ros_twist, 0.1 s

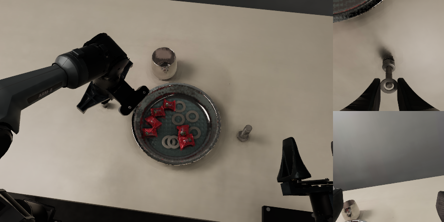R 180 -257 249, 98 20 4, 21 -93 -31, 100. L 311 177 88, 13 23 -97, -85 53 1, 18. Camera -13 -19 741, 42 6 -91, 13 -99 0

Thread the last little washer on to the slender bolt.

right_twist: {linear: {x: 0.000, y: 0.000, z: 0.000}, angular: {x: 0.00, y: 0.00, z: 0.00}}
right_gripper: {position: 0.100}
left_twist: {linear: {x: 0.019, y: 0.025, z: -0.026}, angular: {x: 0.00, y: 0.00, z: 0.00}}
left_gripper: {position: 0.012}
